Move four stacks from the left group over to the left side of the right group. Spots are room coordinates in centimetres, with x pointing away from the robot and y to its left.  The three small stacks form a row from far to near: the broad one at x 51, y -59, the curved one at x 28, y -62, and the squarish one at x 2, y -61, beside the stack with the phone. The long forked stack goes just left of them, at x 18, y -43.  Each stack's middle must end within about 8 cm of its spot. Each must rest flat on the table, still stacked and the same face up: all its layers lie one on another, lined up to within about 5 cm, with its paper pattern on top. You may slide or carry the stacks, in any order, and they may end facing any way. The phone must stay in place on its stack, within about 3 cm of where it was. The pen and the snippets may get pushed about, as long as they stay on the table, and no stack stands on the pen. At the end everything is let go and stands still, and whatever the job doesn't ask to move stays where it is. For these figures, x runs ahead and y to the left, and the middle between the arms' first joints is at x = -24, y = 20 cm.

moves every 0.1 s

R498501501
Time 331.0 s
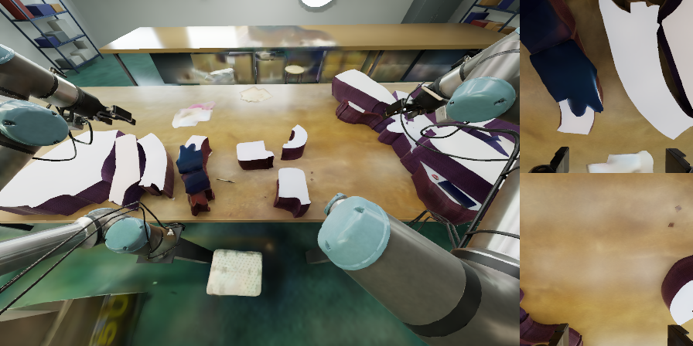C555 R633587375503587549400503502088 L367590379500588548400499502087

R494504503498497500500
R486508507496494501500
R477514511493490501500
R466519516490486501500
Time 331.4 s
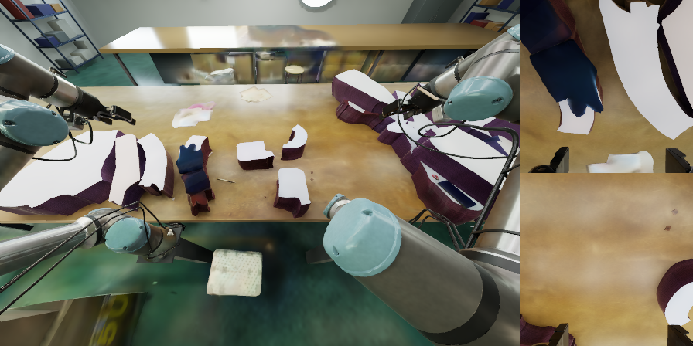C555 R630588377501589546400502498088 L367590379500588548400499502087

R454526519487482501500
R441532521485478501500
R429538521483474499500
R417544520481471498500
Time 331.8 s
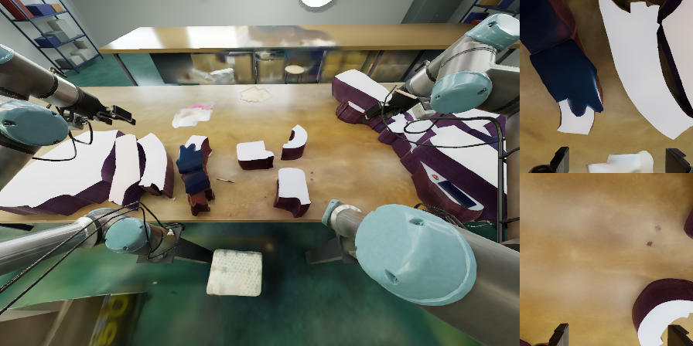C555 R617596382493594535402500480088 L367590379500588548400499502087

R406549517479468496500
R395553511478465493500
R386557504478463490500
R410545500483471492500
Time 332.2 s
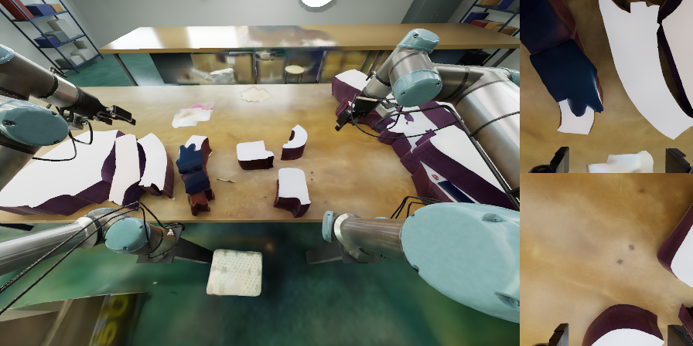C555 R593608386490598515411498454088 L367590379500588548400499502087

R406547492484470490500
R401550484484468488500
R390556474484465485500
R412545477488472488500
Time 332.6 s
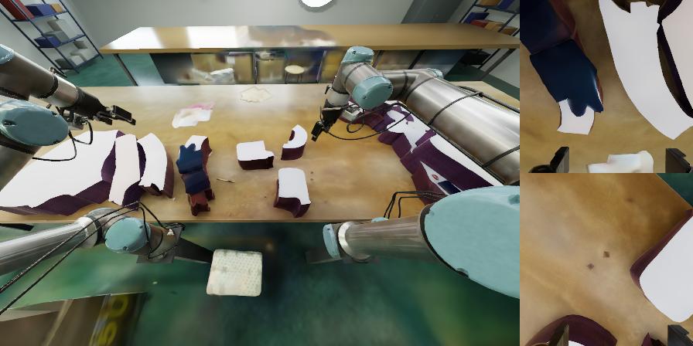C555 R572618384496600501424497435088 L367590379500588548400499502087

R408548468488470486500
R407550460490469485500
R401554450490466483500
R400557441491465481500
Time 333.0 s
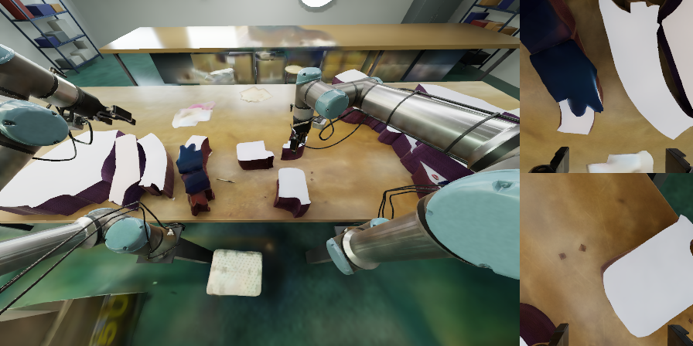C555 R546632374511599491446498416088 L367590379500588548400499502087

R424544451494473485500
R430542448495474486500
R437540447496475487500
R440539446497476487500
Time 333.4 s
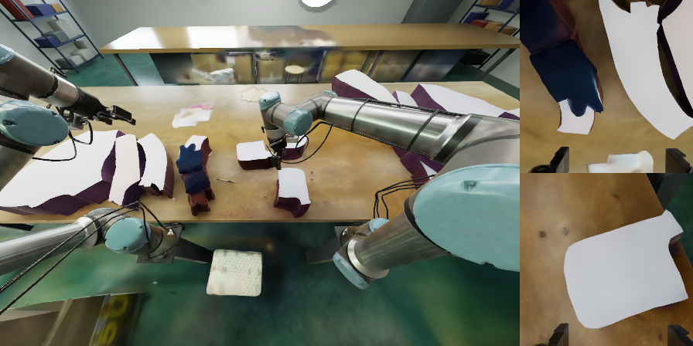C555 R528643362525596490467499406088 L367590379500588548400499502087

R446537447498477488500
R455531454499481489500
R468523465499486492500
R479515477499491495500
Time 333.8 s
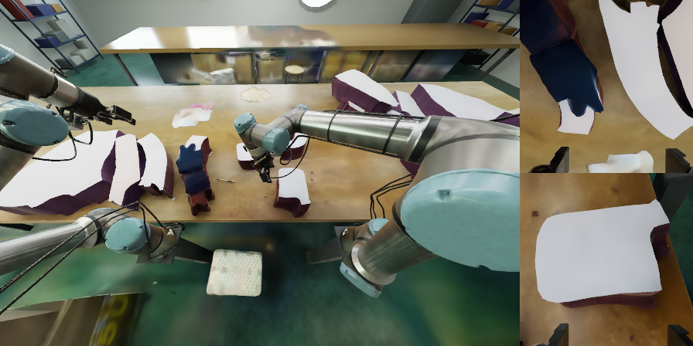C555 R517650352534594493481500402088 L367590379500588548400499502087

R488509486500495497500
R494505493500497498500
R497503497
R499501499
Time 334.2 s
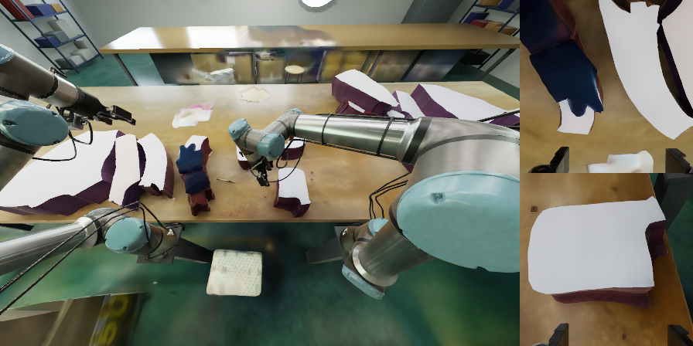C555 R514652348537593495486500401088 L367590379500588548400499502087

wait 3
L502499502
L507498507498500499500
L515496515496501498500
L526494526493501497500
L538493537490501497500
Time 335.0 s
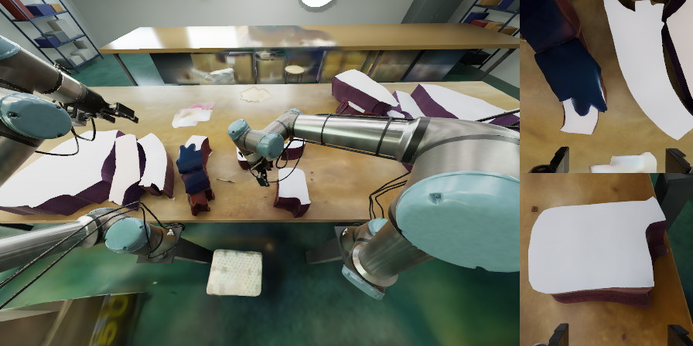C555 R514652348538593495486500401088 L370590382501589546400500502087

L551493548487501496500
L563496558484501495500
L575501567482501495500
L586508574479500495500
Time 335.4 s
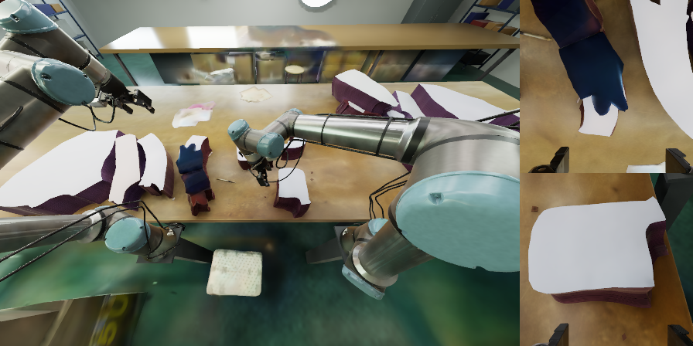C555 R514652348538593495486500401088 L385588395505594534400504503087

L596517579477500495500
L604527581476499496500
L582525562481499497500
L587534561481499498500
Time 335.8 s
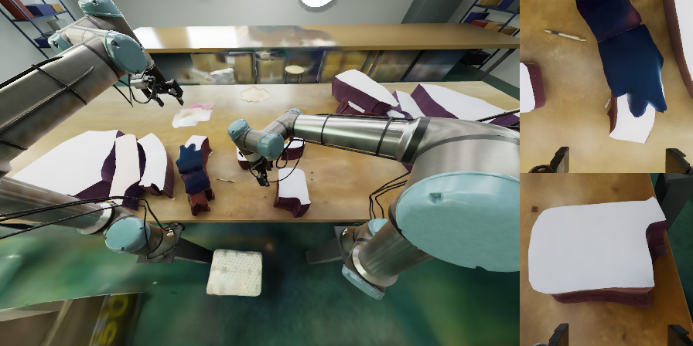C555 R514652348538593495486500401088 L407593413508598516400508502087

L593545560480498498500
L604558562477498499500
L584549548482498499500
L588559545481498500500
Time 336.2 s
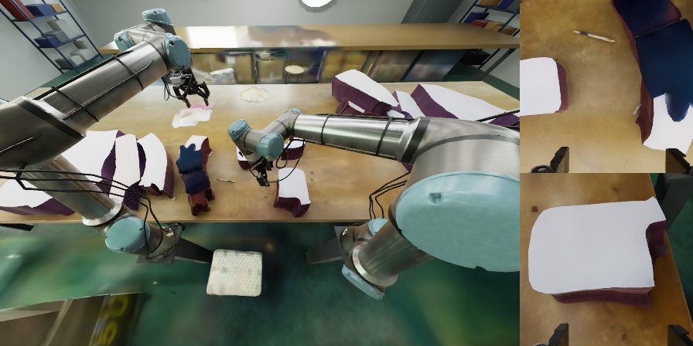C555 R514652348538593495486500401088 L430604426509600500400509499087

L591568541480497501500
L597580538479497502500
L577566529483497502500
L576571524483497502500
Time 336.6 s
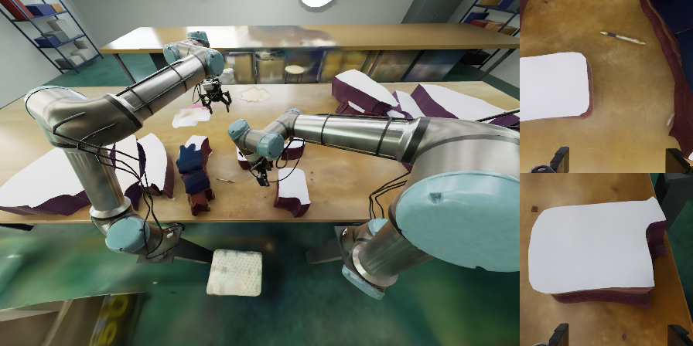C555 R514652348538593495486500401088 L451620435508598484400507495087

L573574519484497503500
L573579515483496503500
L569579511484496504500
L561574506486497504500
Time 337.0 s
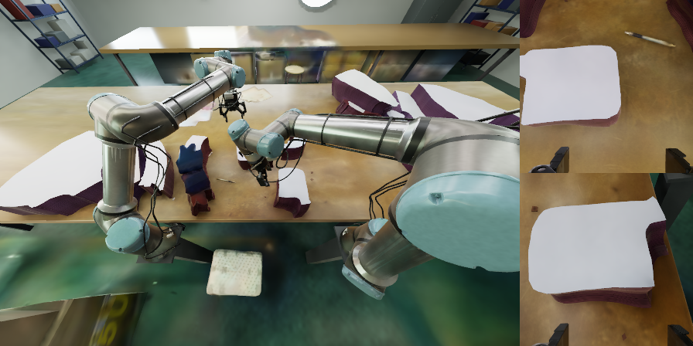C555 R514652348538593495486500401088 L468638439506596471400503492087

L549562503488497503500
L536547501491498502500
L523531500494499502500
L513518499497499501500
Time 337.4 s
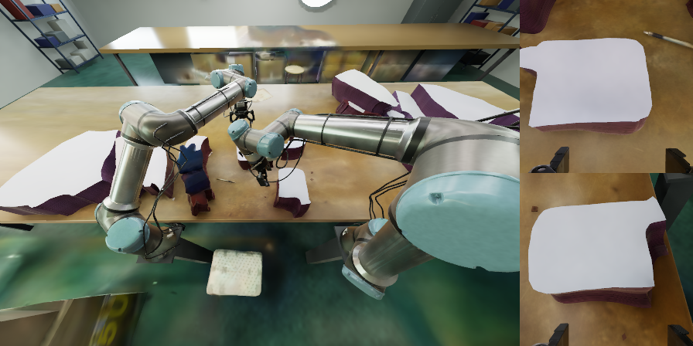C555 R514652348538593495486500401088 L477650440504593464401501490087

L507510499
L503505499
L502503500
L501502500
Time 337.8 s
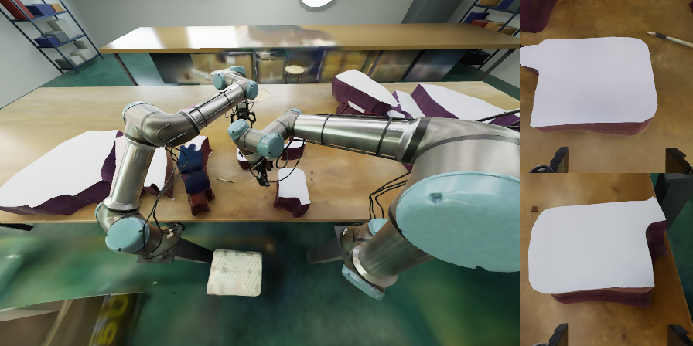C555 R514652348538593495486500401088 L479652439504593463401500489087

hold
hold
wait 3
R501506500500500498500
R502512501499500496500
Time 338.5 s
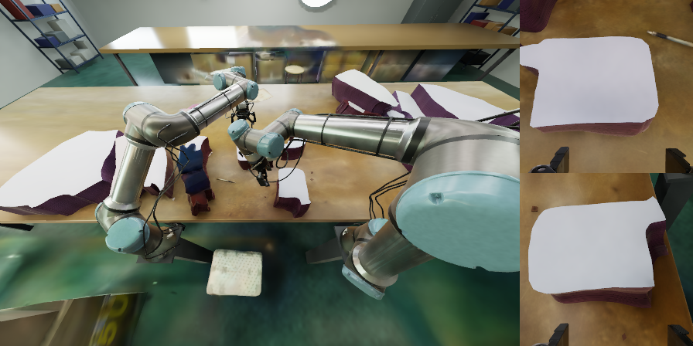C555 R514652348538593495486500401088 L479652439504593463401500489087

R503518501499500494500
R504522501499501492500
R504523502499501491500
R504524502499501491500
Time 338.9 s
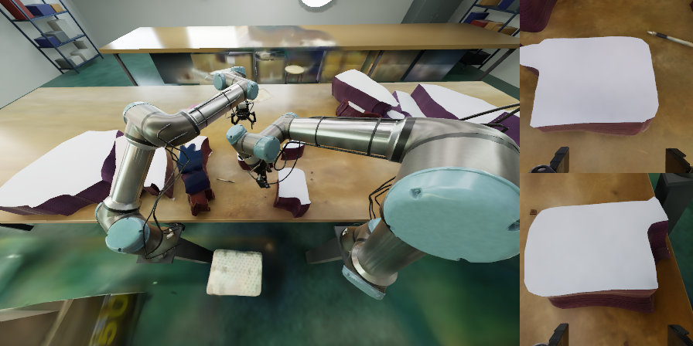C555 R515657349543590494486500401088 L479652439504593463401500489087

R504524502499500490500
R504525502499500492500
R504525502499500493500
R503525501499500494500
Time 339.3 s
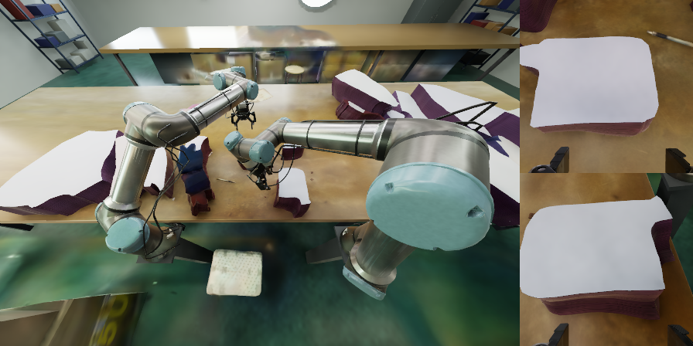C555 R516663349549587493485500401088 L479652439504593463401500489087

R503525501499500495500
R503526501499500495500
R503526501499500495500
R504526501499500495500
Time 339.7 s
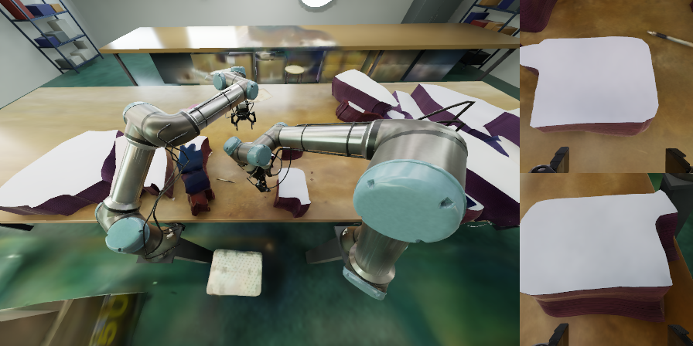C555 R517668349553585492485500401088 L479652439504593463401500489087

R504526500499500495500
R503526500500500496500
R503526500
R503526500
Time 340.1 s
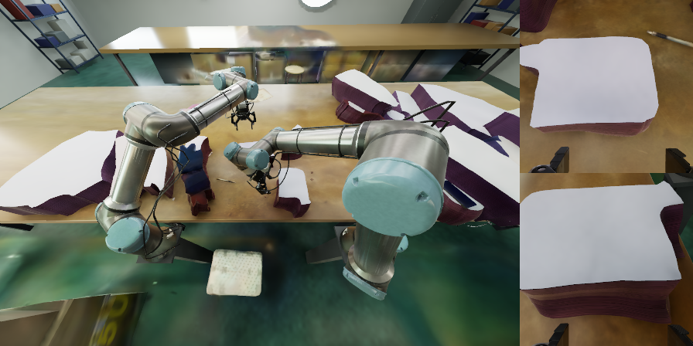C555 R518674349555583492485500401088 L479652439504593463401500489087

R503526500
R503526499
R503526499
R503526499
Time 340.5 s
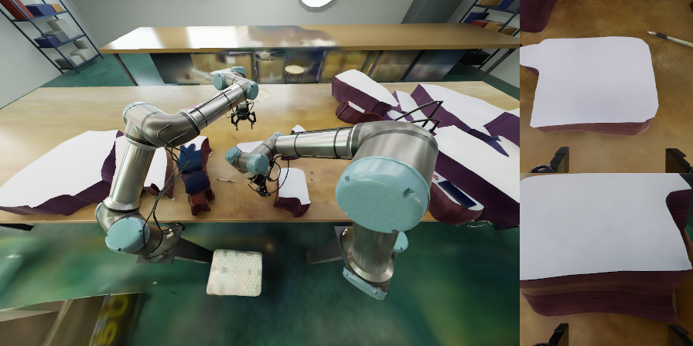C555 R518680349556583492485500401088 L479652439504593463401500489087

R503526500
R504526500
R505525500
R509523499
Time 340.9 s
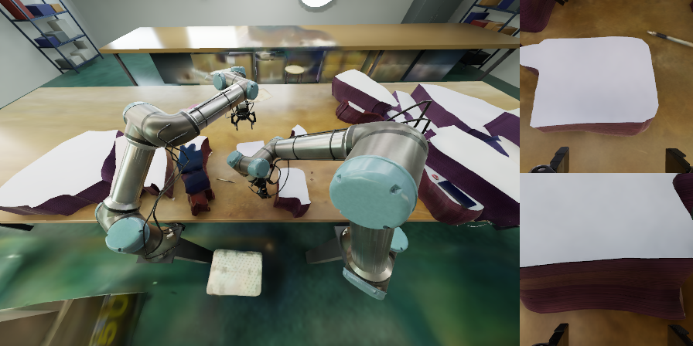C555 R519685349556583492485500401088 L479652439504593463401500489087

R512521499
R515515498
R516511498
R516506497499498500500 L500502500499500500500
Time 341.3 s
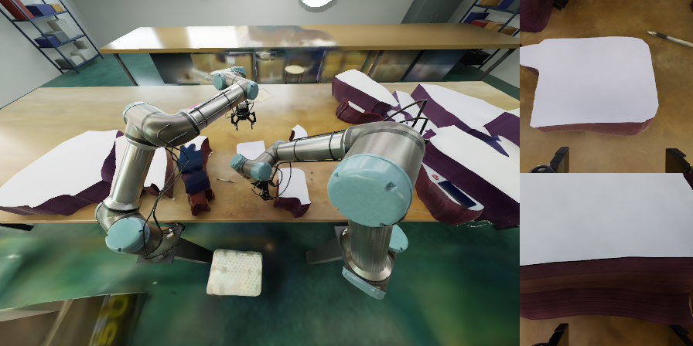C555 R522690348556583492485500401088 L479652439504593463401500489087

R515503496500496500500 L500504500
R515501495500494500500 L501510500496500500500
R515500494500491500500 L501516500494500499500
R515500493500490500500 L501522500492500499500
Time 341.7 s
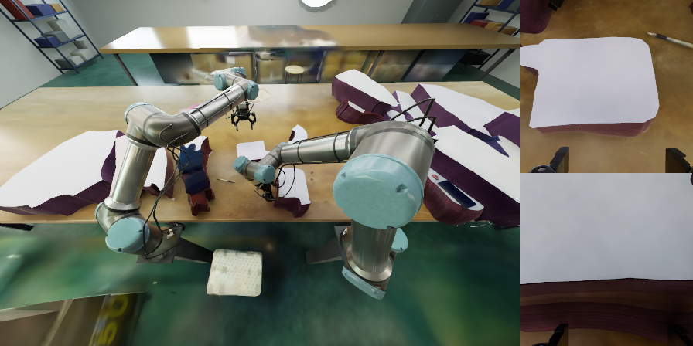C555 R525691347556583494489500401088 L479653439504592462401500489087

R515500492500489500500 L501524499491500499500
R514500492500488500500 L501525499490499499500
R517500492500487500500 L501526499490499499500
R518500492500485500500 L501527499490499499500
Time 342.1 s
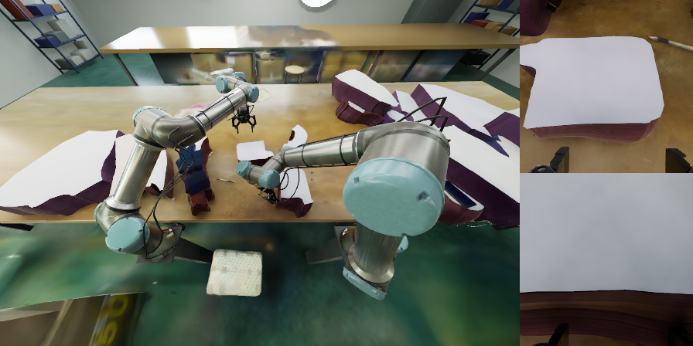C555 R529691345556583500500500400088 L479659439505589454401500489087

R520500492500484500500 L502527499490499499500
R521500491500483500500 L502527499490499499500
R523500493500483500500 L501527499492500499500
R523499494500483500500 L501527499494500499500
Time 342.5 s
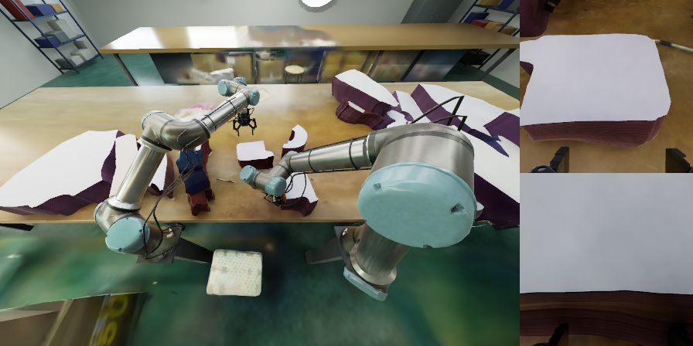C555 R534691343556583506511500401088 L480664439506585448401500488087

R524499495500484500500 L501527499496500499500
R524499496500484500500 L501526498497500499500
R524500497500484500500 L501527498
R524500499500485500500 L500527497
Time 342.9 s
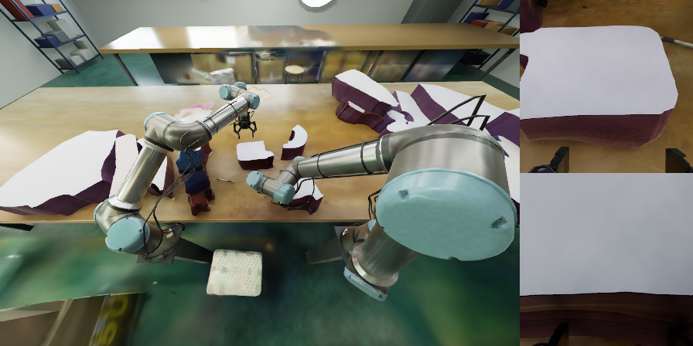C555 R539691342554583514525500403088 L480670439507584445401500488087

R525500500500485500500 L500528497
R525500502500485500500 L500528497
R525499504500486500500 L500528498
R524499506500487500500 L500527498
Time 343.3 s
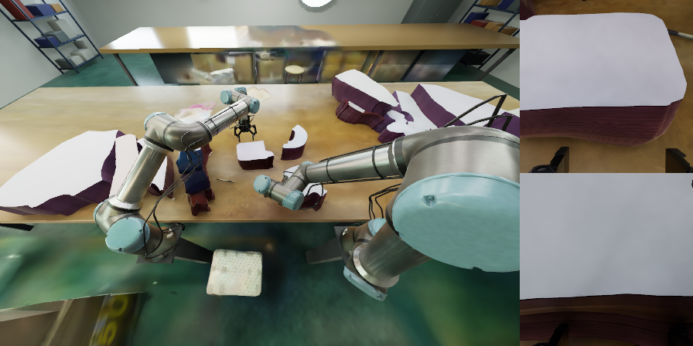C555 R546691342552583521538500408088 L480676438507583445401501488087

R524499508500488500500 L501527497
R523500509501489500500 L501528497
R523500509501489500500 L501528497
R523500509501490500500 L501528496
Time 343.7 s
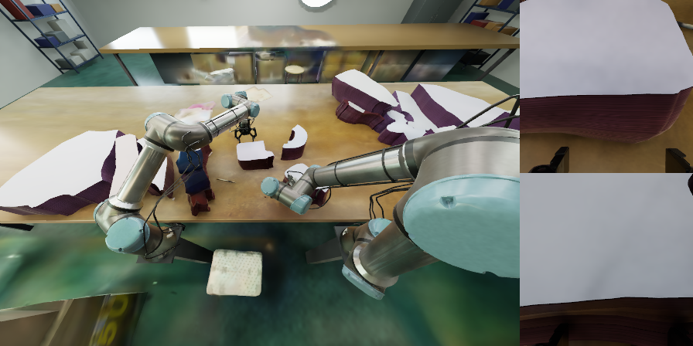C555 R551691344550583526546500411088 L480681438507583445401501488087

R523500511500491500500 L501527494
R522499512500491500500 L502526491
R522499513500492500500 L502525489
R521499514500493500500 L503518485
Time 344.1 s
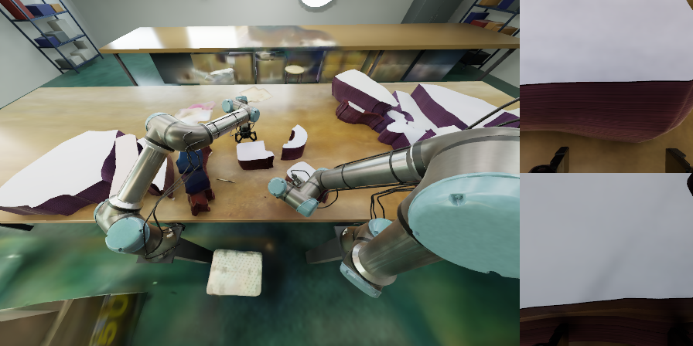C555 R557691346547583530554500416088 L480689436507583445401500488087

R521499515500494499500 L503511483
R520500516500495499500 L503505482500498500500
R519500517500496499500 L503502482500496500500
R519500517500496500500 L503501482500495500500
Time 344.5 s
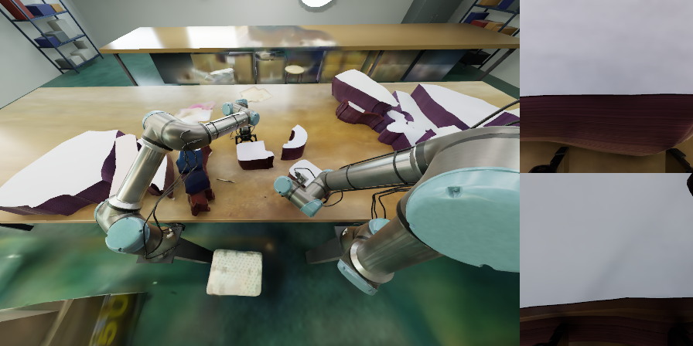C555 R562691350546583532557500418088 L480691432507583445401500487087

R518499518500497500500 L502500483500494500500
R518499518501497500500 L502500483500494500500
R518499518501497500500 L502500483500493500500
R518499518501497500500 L502500483500493500500
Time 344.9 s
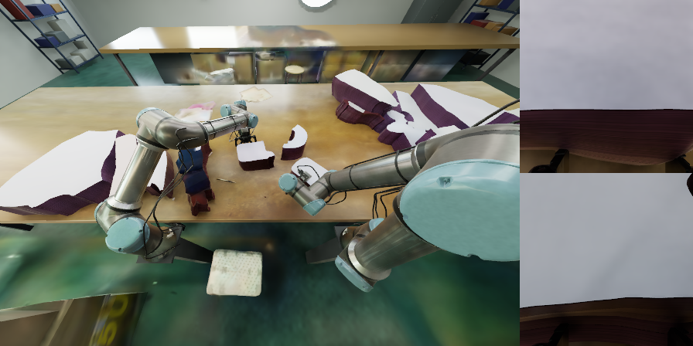C555 R565691354545583533559500420088 L480691429510583445402500483087

R518500518 L503500481500492500500
R518500518 L504500479500490500500
R518500519 L505500478499489500500
R517500519 L505500476499487500500
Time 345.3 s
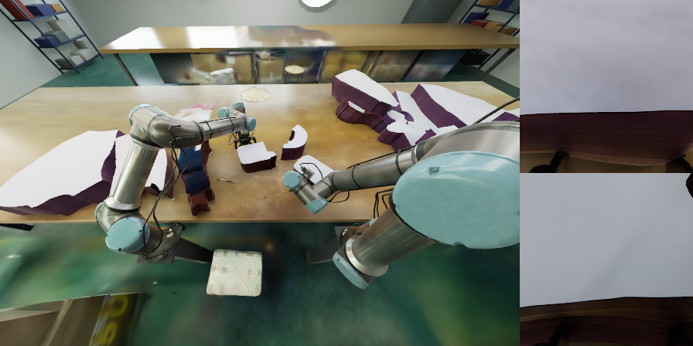C555 R570690358544583534561500421088 L481691424514583446403500476087

R517500519500499500500 L505500476499487500500
R516501519 L506500475500487500500
R516501519 L507500475500487500500
R516501519 L509500475500487500500
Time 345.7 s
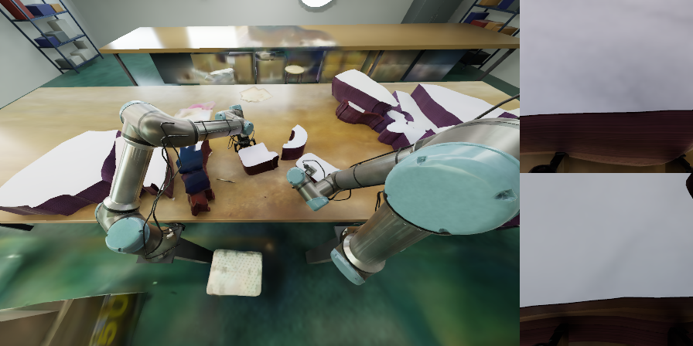C555 R574690363544583535561500421088 L482691418520583448407500464087

R517501519 L509500475500487500500
R517501519 L509500476500487500500
R517501519 L510500476500487500500
R516500519 L511500477500487500500
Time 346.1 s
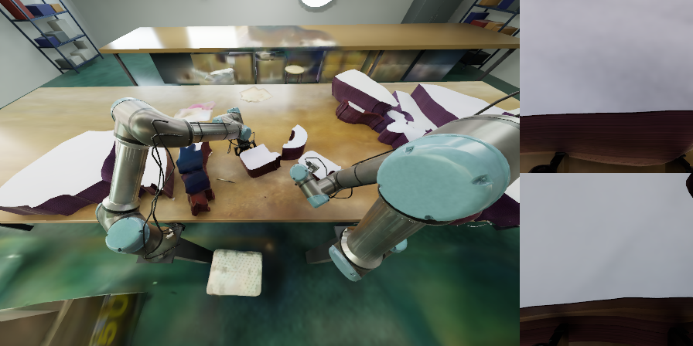C555 R578690367544583535562500421088 L484691412525583451411500454087

R516500519 L512499477500488500500
R516500519 L512499477500488500500
R516500519 L513499477500488500500
R516500519 L514500478500488499500
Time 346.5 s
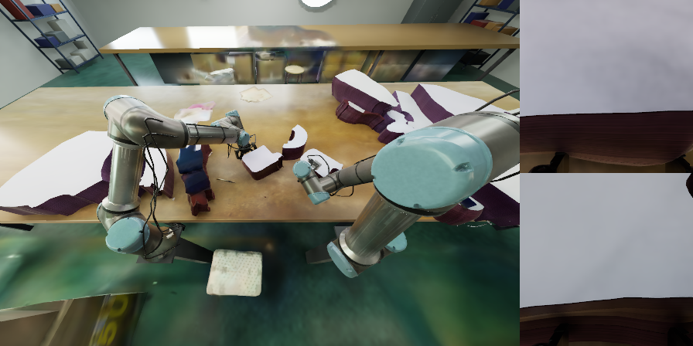C555 R582690372544583535562500421088 L486691407530583454417500445087

R516501520 L515500478500488499500
R517501520 L515500479500489499500
R517501520 L516499479500489500500
R517500520 L516499479499489500500
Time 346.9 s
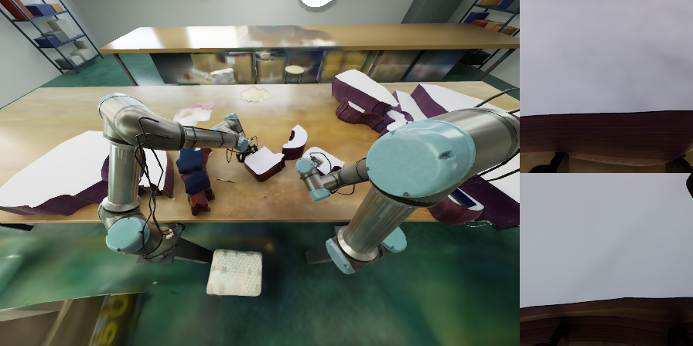C555 R585690376544583535562500421088 L489691403535583457422500438087

R516500519 L516499479499489500500
R516500519 L517499480499490500500
R516500519 L518499481500491500500
R516500520500499500500 L519500482500493500500
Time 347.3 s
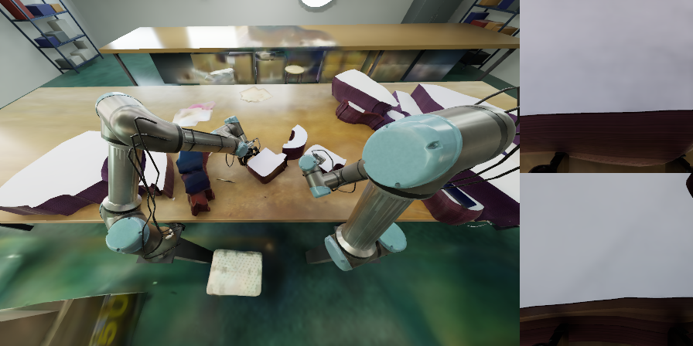C555 R590690381544583535562500421088 L493691397538583460428500431087

R517501520 L520500483500494500500
R517501520 L520500484500494499500
R517501520 L521500484500494499500
R516500520 L521499484500494499500
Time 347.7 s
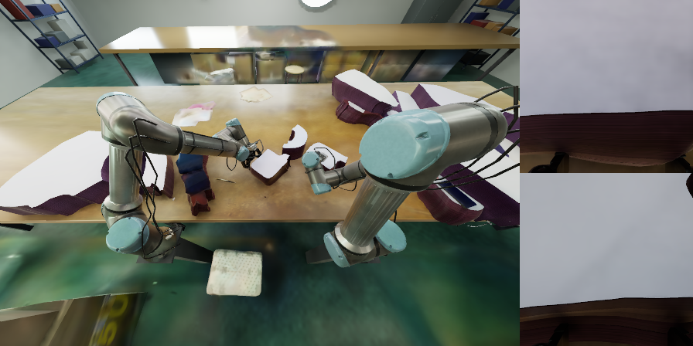C555 R594690385544583535562500422088 L498691393541583462432500427087

R516500519 L521499484500494500500
R516500520 L521499484500494500500
R516500520 L521499485500494500500
R516500520 L521500485500494500500
